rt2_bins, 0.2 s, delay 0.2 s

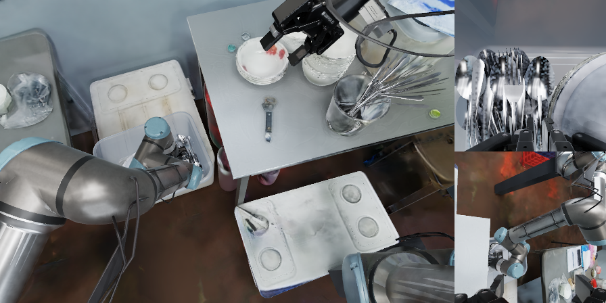R 470 -211 334, 0 71 -71, 0 71 71, 88. L 623 64 -361, 0 0 -100, -8 100 0, 15. Camera 148 -4 756, 37 -13 -92, -32 -95 0

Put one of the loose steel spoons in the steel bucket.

0 128 128 128 128 128 128 116 129 127 129 128 128 128 255
